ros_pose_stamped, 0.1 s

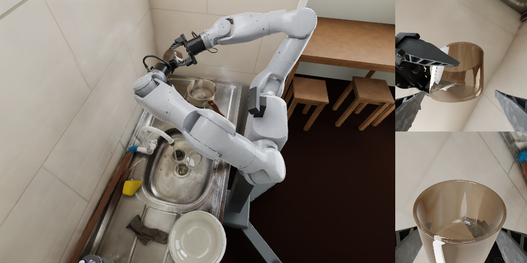R 434 -221 408, 82 46 -34, -57 68 -47, 67. L 445 -185 424, 1 -98 -18, 86 10 -50, 82. Camera 156 585 1024, 12 -57 -81, -98 -19 0
right_pose: {position: {x: 0.4340, y: -0.2210, z: 0.4080}, orientation: {x: -0.401, y: 0.713, z: -0.004, w: 0.575}}
right_gripper: {position: 0.0666}
left_pose: {position: {x: 0.4453, y: -0.1848, z: 0.4238}, orientation: {x: 0.377, y: 0.670, z: -0.553, w: 0.320}}
left_gripper: {position: 0.0822}

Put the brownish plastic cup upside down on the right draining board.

right_pose: {position: {x: 0.4338, y: -0.2210, z: 0.4078}, orientation: {x: -0.401, y: 0.713, z: -0.004, w: 0.575}}
right_gripper: {position: 0.0258}
left_pose: {position: {x: 0.4402, y: -0.2190, z: 0.4162}, orientation: {x: 0.383, y: 0.670, z: -0.552, w: 0.316}}
left_gripper: {position: 0.0823}
